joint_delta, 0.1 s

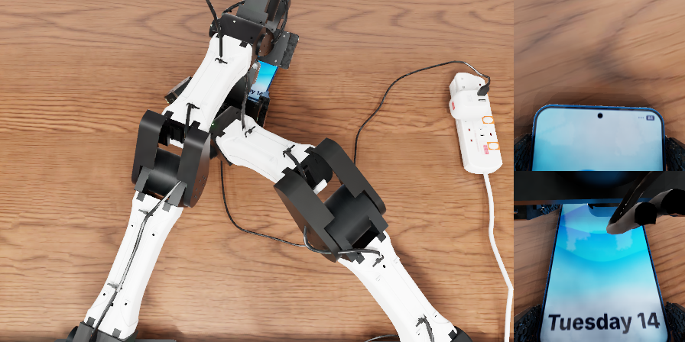R joints 44 148 109 -19 51 50, 502 50 19, 78 -33 -53, -38 -93 2, 76. L joints -22 163 149 -42 1 -1, 612 5 14, 51 -21 -83, -37 -93 1, 76. Camera 23 25 889, 34 0 -94, 1 -100 0

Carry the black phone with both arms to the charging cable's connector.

R497506493497482502497 L499511509495499496498
